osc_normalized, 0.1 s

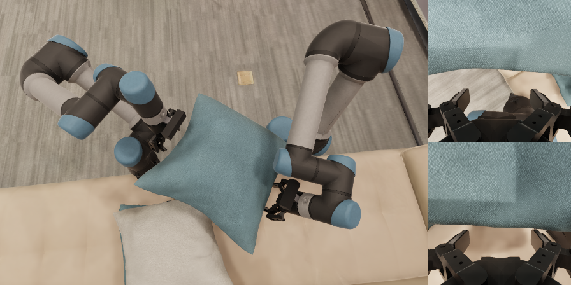R -265 -196 680, 30 50 -81, 80 -60 -7, 85. L -18 125 768, -18 -10 -98, -80 59 8, 85. Camera -294 10 1534, 30 -5 -95, -15 -99 0

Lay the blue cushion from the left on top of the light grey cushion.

[-0.018, 0.002, 0.000, 0.008, -0.003, 0.011, -1.00, -0.035, 0.011, 0.010, 0.006, -0.002, 0.011, -1.00]
